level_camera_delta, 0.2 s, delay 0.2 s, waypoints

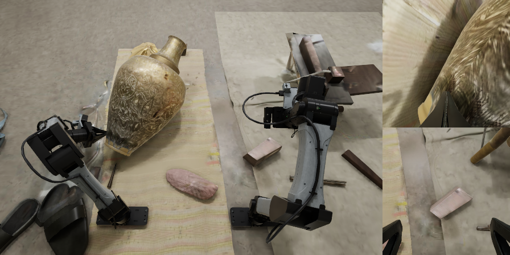R 305 642 408, 1 88 47, 100 0 -3, 98. L -395 871 484, 68 58 44, 48 -81 34, 0. Camera 950, 0 86 51, 100 0 0

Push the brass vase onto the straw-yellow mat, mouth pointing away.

R500500500500500500501 L488504500502498502500
